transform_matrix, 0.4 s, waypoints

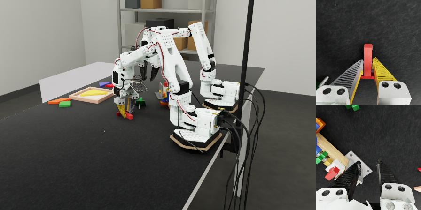R 251 -127 75, 3 1 -100, 100 -4 3, 18. L 233 60 14, 1 1 -100, 45 89 1, 9. Camera -224 738 340, 42 -84 -35, -89 -45 0
right matrix: 0.035 0.999 0.032 0.251 0.999 -0.035 0.007 -0.127 0.009 0.032 -0.999 0.075; gripper: 0.018
left matrix: -0.891 0.454 0.008 0.233 0.454 0.891 0.005 0.060 -0.005 0.009 -1.000 0.014; gripper: 0.009

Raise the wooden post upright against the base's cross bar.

right matrix: 0.035 0.999 0.031 0.251 0.999 -0.035 0.007 -0.127 0.009 0.031 -0.999 0.075; gripper: 0.017
left matrix: -0.891 0.453 0.008 0.233 0.453 0.891 0.005 0.057 -0.005 0.008 -1.000 0.017; gripper: 0.024
